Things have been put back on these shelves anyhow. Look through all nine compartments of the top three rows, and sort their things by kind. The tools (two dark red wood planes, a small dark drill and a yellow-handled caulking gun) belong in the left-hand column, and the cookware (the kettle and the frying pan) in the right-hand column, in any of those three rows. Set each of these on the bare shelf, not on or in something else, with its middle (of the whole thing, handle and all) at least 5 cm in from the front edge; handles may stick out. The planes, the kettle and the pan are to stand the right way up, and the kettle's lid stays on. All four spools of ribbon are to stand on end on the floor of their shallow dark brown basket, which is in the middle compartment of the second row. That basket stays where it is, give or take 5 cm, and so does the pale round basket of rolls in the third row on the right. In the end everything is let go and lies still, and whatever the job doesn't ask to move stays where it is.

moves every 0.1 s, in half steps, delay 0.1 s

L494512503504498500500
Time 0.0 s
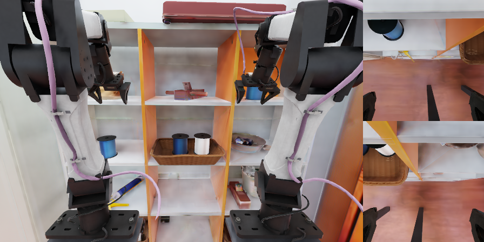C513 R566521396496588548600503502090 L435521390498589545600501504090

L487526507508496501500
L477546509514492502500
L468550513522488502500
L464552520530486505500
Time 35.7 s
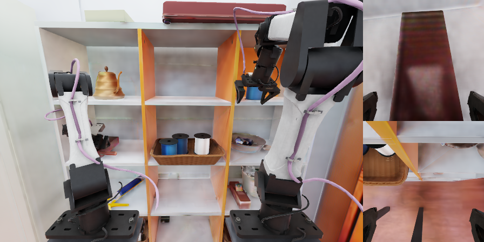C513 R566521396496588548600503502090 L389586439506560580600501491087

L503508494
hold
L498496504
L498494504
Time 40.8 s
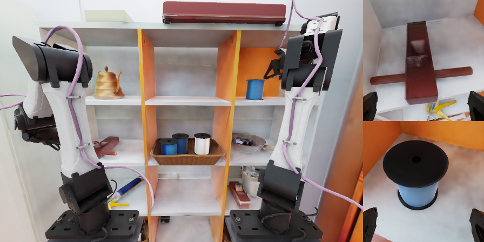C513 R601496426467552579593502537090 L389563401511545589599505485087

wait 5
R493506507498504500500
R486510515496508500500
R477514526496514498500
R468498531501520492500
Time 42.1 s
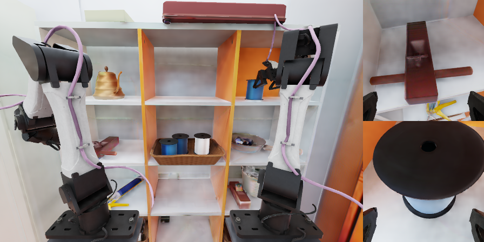C513 R593508432472558576595509529090 L389563401511545589599505485087

R504480535513530489500
R505476531515528490500
R507468529517526490500
R503466525517524490500
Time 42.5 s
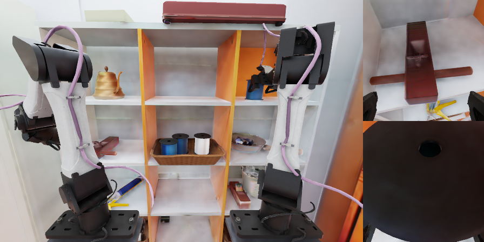C513 R591512436480560578598507519090 L389563401511545589599505485087

R505462525517524490500
R505462525517524490500
R505462523519522492500
R505462523519522492500
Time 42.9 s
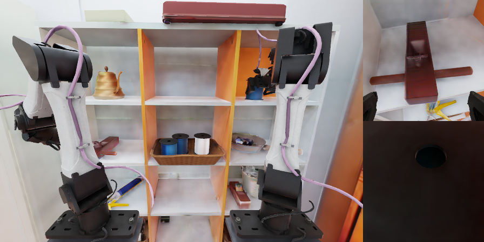C513 R590515440487559579599506512090 L389563401511545589599505485087

R508456515519518492500
R507450511517514492500
R507448505517510492500
R504450502515508492500
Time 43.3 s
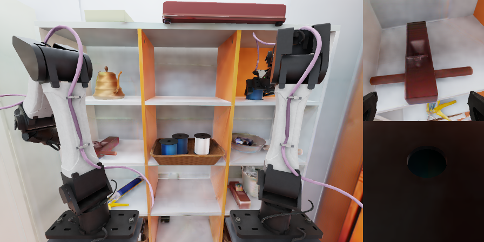C513 R590516442492559580600505506090 L389563401511545589599505485087

R502450502515506492500
R502450502515506492500
R502452502515506494500
R502462500513504495500
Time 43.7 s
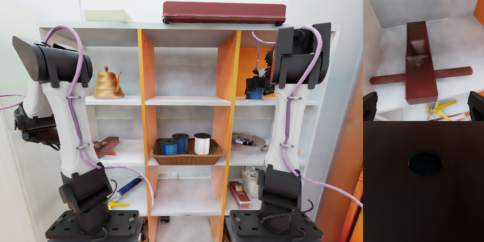C513 R591514442494557582600503505090 L389563401511545589599505485087

R502478500506502497460
R502496502502500500460
R500508502498500502460
R500508502498500502460
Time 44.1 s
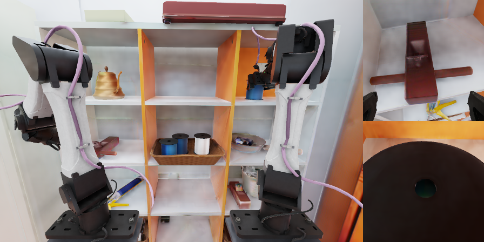C513 R591509442497552585600501503076 L389563401511545589599505485087

R500508502498500502460
R500508502
R500506502
R500496502
R500484502
R500464504
R500446504
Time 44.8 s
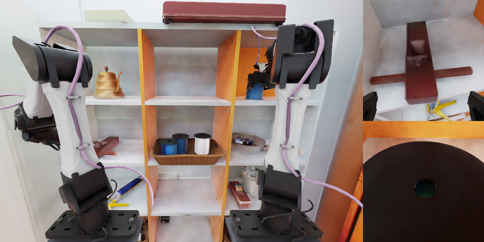C513 R591508442497553585600501503076 L389563401511545589599505485087

R500458502
R498480500
R498506498
R500512500
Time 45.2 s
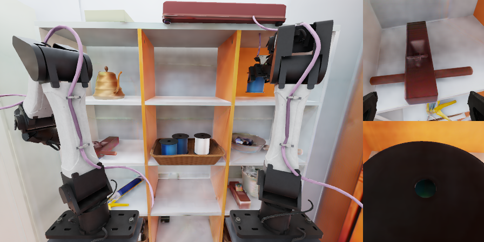C513 R591501442497552586600501503076 L389563401511545589599505485087

R500506504
R502502504
R502500504
R500496502
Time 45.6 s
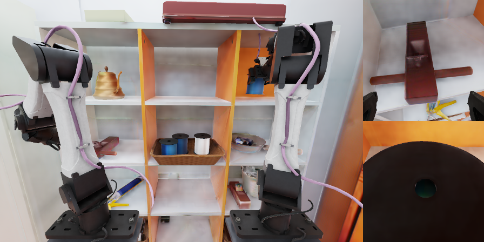C513 R591502442497554584600502503076 L389563401511545589599505485087

R500494502
R500494502
hold
hold
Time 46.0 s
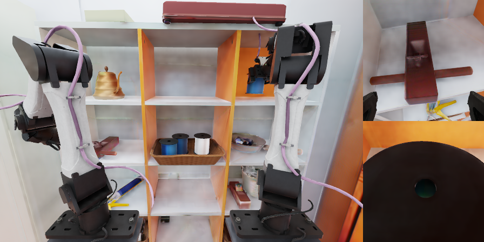C513 R591502442497553585600501503076 L389563401511545589599505485087

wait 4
R495502477498510500490
R491506455494520499490
R484506426492528499490
R483490403494534497490
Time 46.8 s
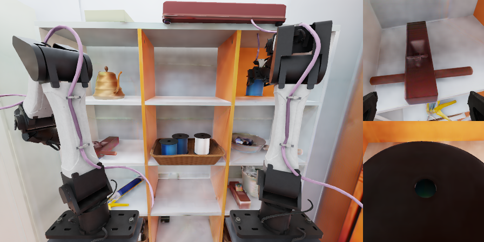C513 R590505440499557582600503499076 L389563401511545589599505485087

R487476406498532496490
R489478406498534496490
R489494406494534497490
R487512400490536499490
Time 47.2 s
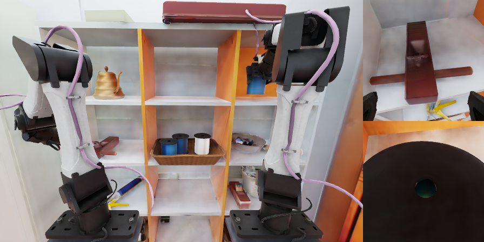C513 R585502427511557581599501486076 L389563401511545589599505485087

R493514417490532499490
R491510416492532497490
R490508414495534493490
R481514403493536493490
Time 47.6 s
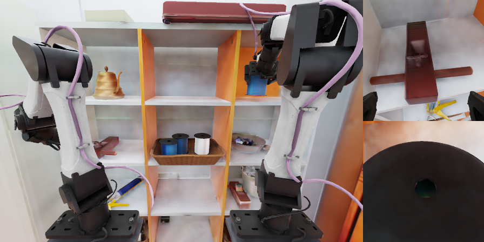C513 R580502416520560578597501475076 L389563401511545589599505485087

R475516401495538493490
R475516403497538492490
R483522416495536491490
R482536428497534492490
